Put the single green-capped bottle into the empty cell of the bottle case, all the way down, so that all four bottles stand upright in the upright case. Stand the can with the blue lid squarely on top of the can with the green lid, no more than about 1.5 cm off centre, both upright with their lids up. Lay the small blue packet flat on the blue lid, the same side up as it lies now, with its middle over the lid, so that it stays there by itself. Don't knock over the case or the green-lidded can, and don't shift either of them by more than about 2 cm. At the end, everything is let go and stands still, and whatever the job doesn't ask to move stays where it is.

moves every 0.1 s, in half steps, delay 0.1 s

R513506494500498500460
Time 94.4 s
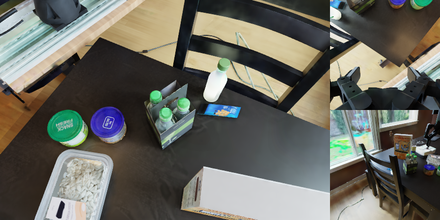C564 R471563367501600501401501484085

R525512489500496500460
R560528474500488500460
R592542459500482500490
R627560444500474500474
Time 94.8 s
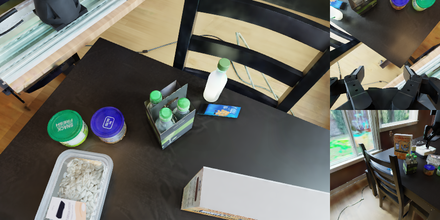C564 R474564365501600500402501482063

R654572432499468502490
R673582426499466502500
R683586421499464502500
R688590420499462502500
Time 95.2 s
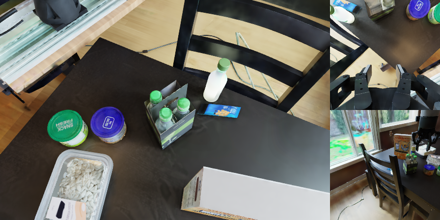C564 R491571357501600500404501471045

R690592419499460502500
R692592419500460500500
R692594419500460500500
R680592424500462500500
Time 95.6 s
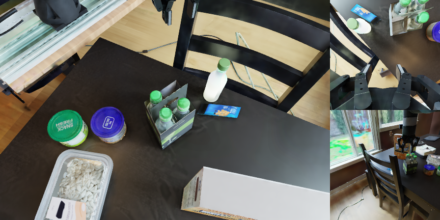C564 R513581347501600500410501456045

R670592429499464502500
R632582446499470502500
R598572459499476502500
R561552476500484500500
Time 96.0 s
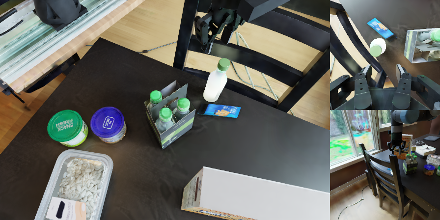C564 R533592339501600500418500443045

R534534486500490500500
R517520493
R509512499
R504508499
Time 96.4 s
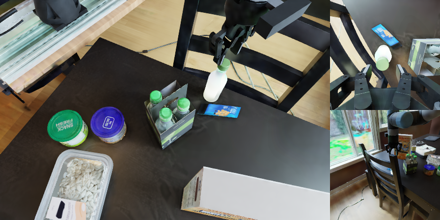C564 R539596336501600499421500439045

R502506501
R501504503
hold
hold
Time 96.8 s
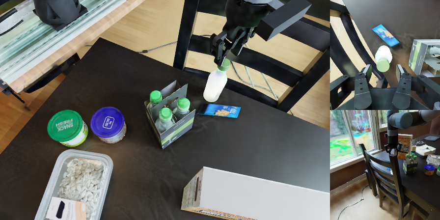C564 R539597336501600500421500439045

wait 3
R500510500
R503520499
R503536499
R503550499
R502552501
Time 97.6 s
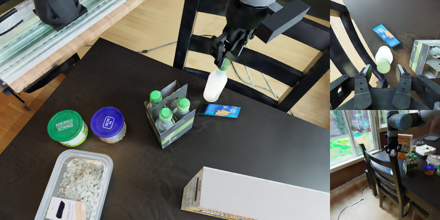C564 R540599336501600500421500439045

R500550500
R499538502
R499526502
R499516502
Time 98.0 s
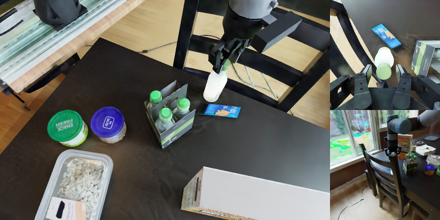C564 R540604336501600500421500439045

R499508502
R498506499
R498502499
hold
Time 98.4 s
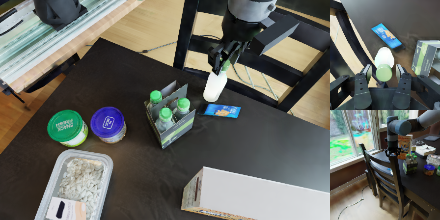C564 R540606336501600500421500439045

hold
hold
hold
R500500500500500500460
R500498500500500500460
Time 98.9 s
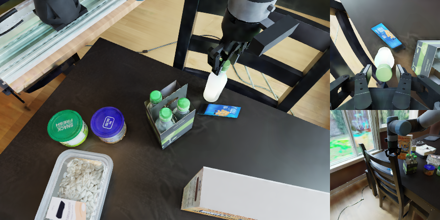C564 R540606336500600500421500439045

R500498500500500500460
hold
R500486500500500500469
R500472500500500500473
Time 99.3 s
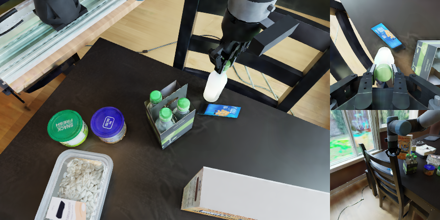C564 R540606336500600500421500439026

R496436501500500500473
R494402500500500500473
R468370502
R441348505
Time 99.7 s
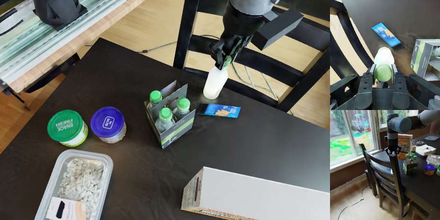C564 R539600336500600500421500439026

R408344503
R382344500
R368362479
R360382459
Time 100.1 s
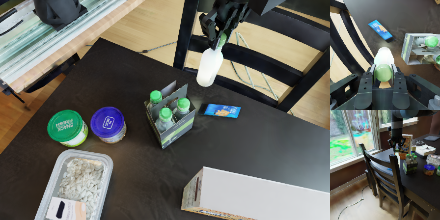C564 R530583337500600500421500439026

R368414434
R378438417
R408468422
R436490432
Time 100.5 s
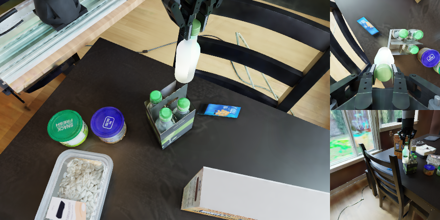C564 R514572330500600500421500439026

R463498454
R481500470
R491500484
R497498490
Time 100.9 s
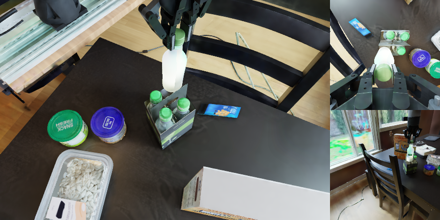C564 R508571323500600500421500439026

R499498496
hold
hold
hold
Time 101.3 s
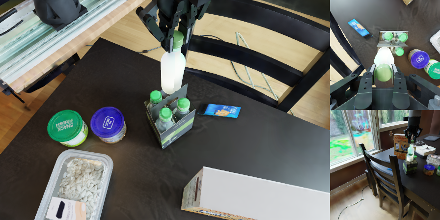C564 R508571322500600500421500439026

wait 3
R504510501
R506520500
R504538499
R504552499
R502564501
R500572500
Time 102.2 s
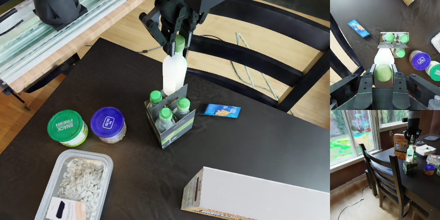C564 R508574322500600500421500439026

R500580500
R499586502
R499590502
R499592502
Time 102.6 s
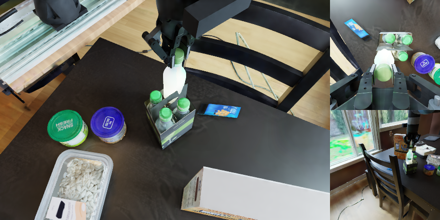C564 R509583322500600499421500439026

R499594502
R497594501
R497590501
R497586503
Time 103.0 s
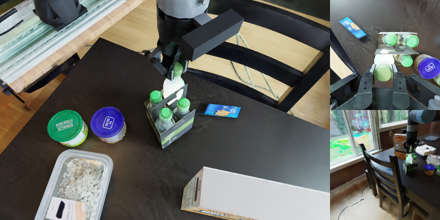C564 R509593322501600499421500439026

R497574503
R497564503
R497546503
R497530503
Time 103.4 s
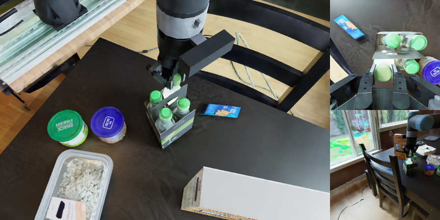C564 R509602322501600499421500439026

R497520503
R497512501
R497508501
R497506501
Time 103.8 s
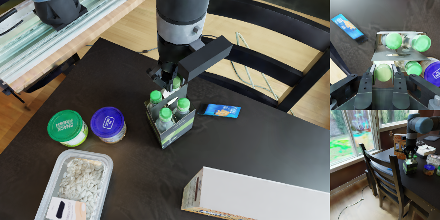C564 R509604322500600499421500439026

R497506501
R497504501
hold
hold
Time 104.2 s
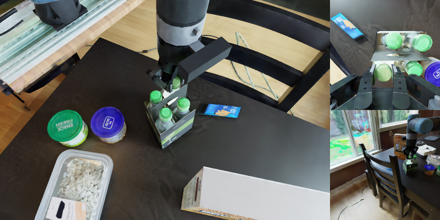C564 R509605322500600500421500439026

hold
hold
R500498500500502500519
R500498500500502500519
R500484500500502500519
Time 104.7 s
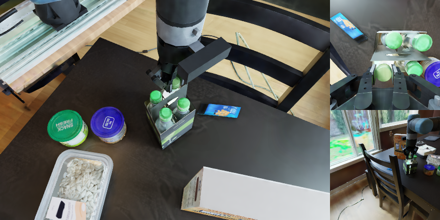C564 R509605322500600500421500439026

R500472500500502500519
R500450500500504500513
R500432500498508499500
R479438499498516499500
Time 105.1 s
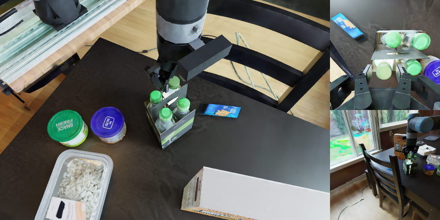C564 R508603322500600500420500440045

R458448499498524499500
R414472498498536499500
R378494499500546500500
R348528499500562500500
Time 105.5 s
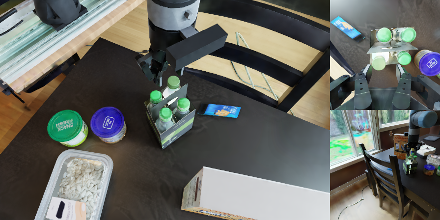C564 R504597322500600500415500447045

R332554498500572500500
R333586494498582499500
R340608492498590499500
R365618486498584499500
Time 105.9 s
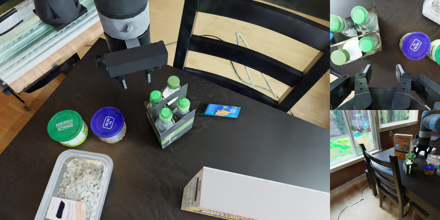C564 R484603321500600500404500473045

R388620481498576499500
R422600480498558499500
R448582480500542500500
R471554486500526500500
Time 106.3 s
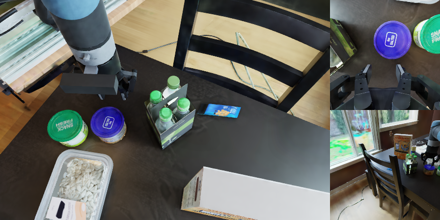C564 R470617319500600500400500505045

R484534490500514500500
R493518496500508500500
R497508497
R499504497
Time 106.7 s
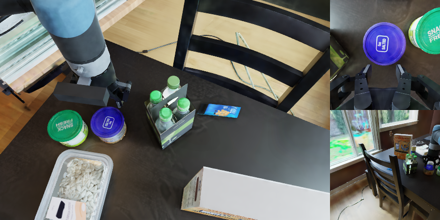C564 R467622318500600500401500513045

hold
hold
hold
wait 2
R499508496500498500540
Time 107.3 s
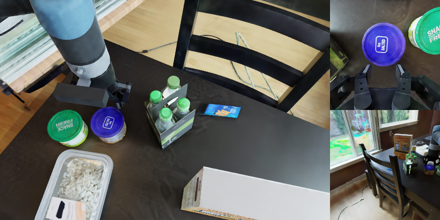C564 R467623318500600500401500514045

R499516491500498500540
R498524487500498500540
R498532482500500500540
R496538480500500500526
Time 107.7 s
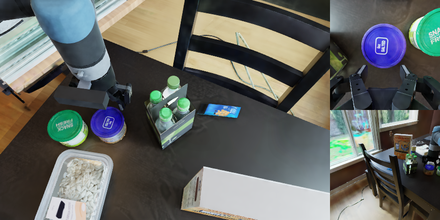C564 R467624317500600500401500513067

R498542476500500500511
R498542476
R498540476
R498530480
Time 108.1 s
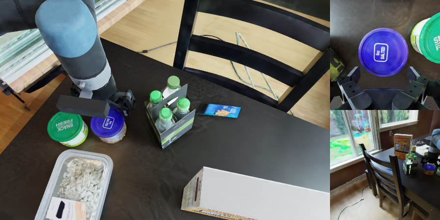C564 R467629315500600500401500514085

R498520487
R499510491
R500504494
R499500496
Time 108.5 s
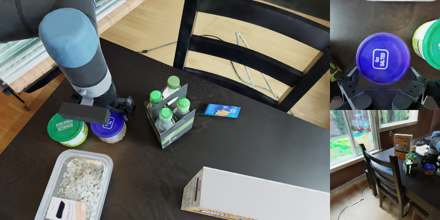C564 R466632313500600500401500514085

hold
hold
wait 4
R502500501500500500460
R502500501500500500460
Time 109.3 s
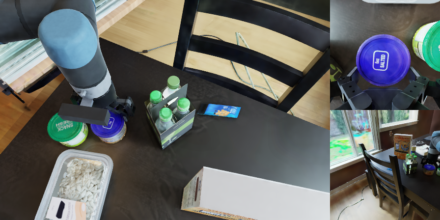C564 R466632313500600500401500513085

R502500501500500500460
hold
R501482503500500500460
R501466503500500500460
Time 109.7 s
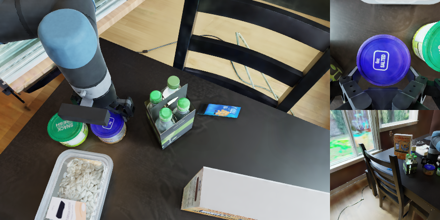C564 R466632312500600500401500513082

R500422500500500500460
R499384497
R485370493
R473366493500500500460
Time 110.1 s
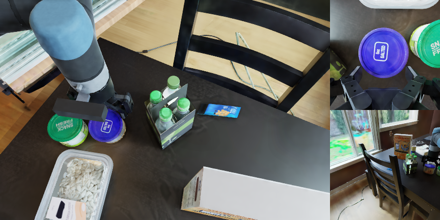C564 R466625312500600500401500513075

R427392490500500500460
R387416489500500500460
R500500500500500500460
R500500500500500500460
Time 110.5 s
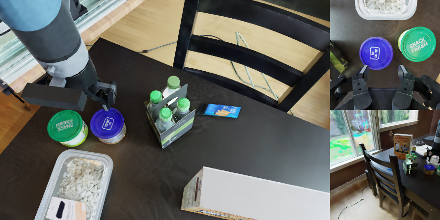C564 R460612311500600500401500513050

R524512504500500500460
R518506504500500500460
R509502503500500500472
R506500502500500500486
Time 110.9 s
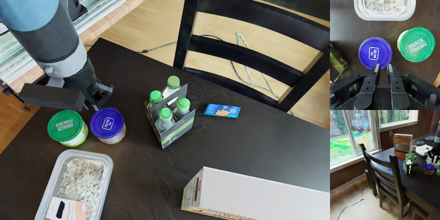C564 R461612311500600500401500513011

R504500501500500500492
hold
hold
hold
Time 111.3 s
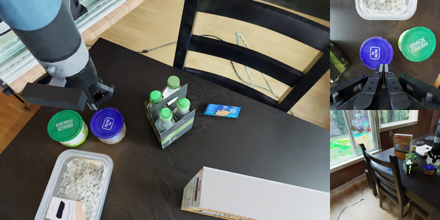C564 R461612311500600500401500513001

hold
R501508503500500500540
R504516506500500500540
R509526510500500500540
R513536513500500500540
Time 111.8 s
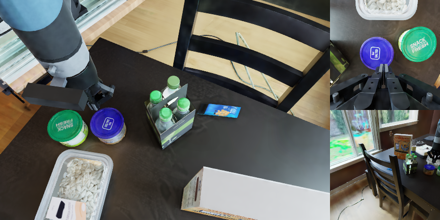C564 R462613311500600499401500513008

R516542516500500500540
R518544517500500500540
R517546518500500500540
R517546518502500501540
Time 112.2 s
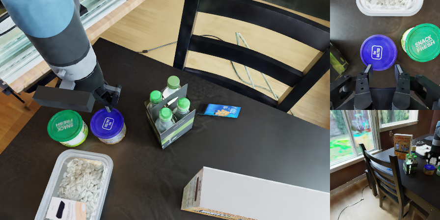C564 R464617313500600499401500513047

R516548516502500501532
R514548513502500501517
R512548508500500500505
R508548503
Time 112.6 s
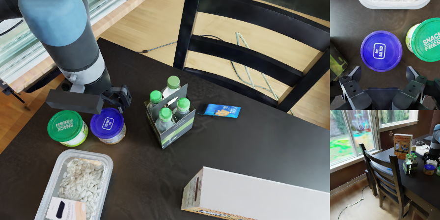C564 R466622314500600500401500513083

R504548495
R501548490
R498546487
R499544485
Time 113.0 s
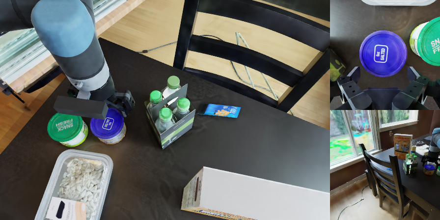C564 R466628313500600499401500513085

R498532489
R496522492
R497512495
R497506497
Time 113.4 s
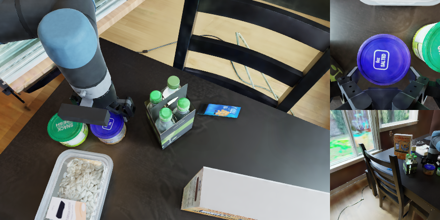C564 R466632312500600499401500513085

R496504499
R498502499
hold
hold
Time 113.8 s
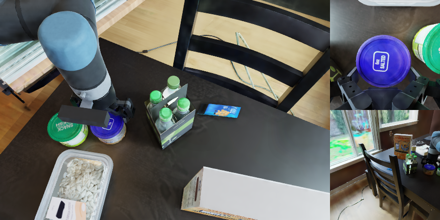C564 R466633312500600499401500513085

hold
hold
R499500502502500501460
R499498502502500501460
R499498502500500500460
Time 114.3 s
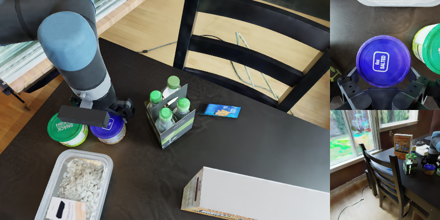C564 R466633312500600499401500513085

hold
R500490500500500500460
R500482500500500500460
R500482500500500500460
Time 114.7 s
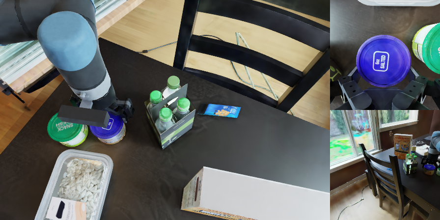C564 R466633312500600500401500513082

R501484498
R501488496
R501492496
R501494496
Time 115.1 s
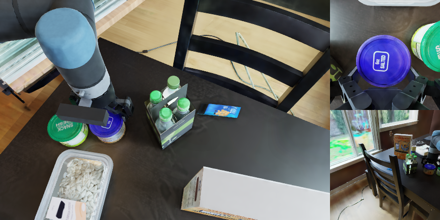C564 R466631312500600500401500513082

R501496498
hold
hold
hold
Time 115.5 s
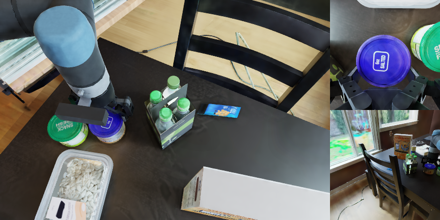C564 R466630312500600500401500513082

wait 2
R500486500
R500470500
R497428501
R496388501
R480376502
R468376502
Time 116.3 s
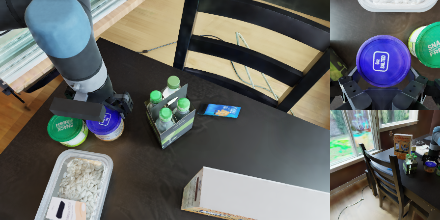C564 R466623312500600500401500513082

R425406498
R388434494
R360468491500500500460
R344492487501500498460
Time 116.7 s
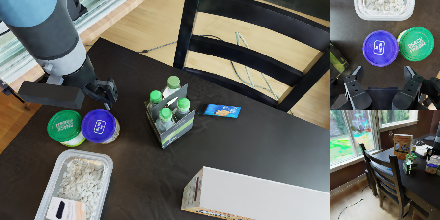C564 R458611311500600499401500513070

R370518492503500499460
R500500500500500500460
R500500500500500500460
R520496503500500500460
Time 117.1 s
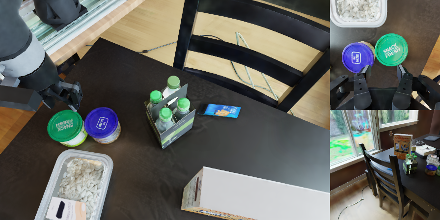C564 R445610310500600499401500513046

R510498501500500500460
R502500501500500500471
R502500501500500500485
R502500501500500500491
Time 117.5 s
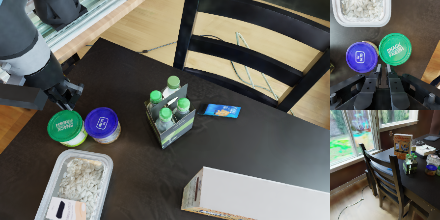C564 R447610310500600499401500513006

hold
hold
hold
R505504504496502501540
